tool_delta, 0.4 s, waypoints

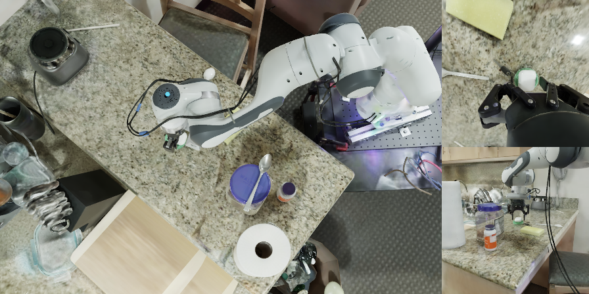R -138 1370 422, 0 100 0, -33 0 -94, 70. Camera 1401, 0 96 27, 100 0 0

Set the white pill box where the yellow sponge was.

R500501499500500500499
